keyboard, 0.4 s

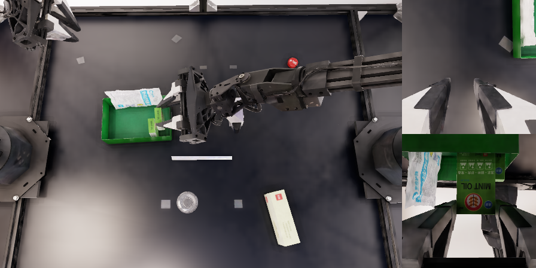R -90 601 212, -82 57 -3, 5 3 -100, 34. L -268 519 367, 43 90 0, 0 0 -100, 21. Camera 693, -1 96 27, 100 1 0

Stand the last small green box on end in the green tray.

R> d1 f12 s2 x11
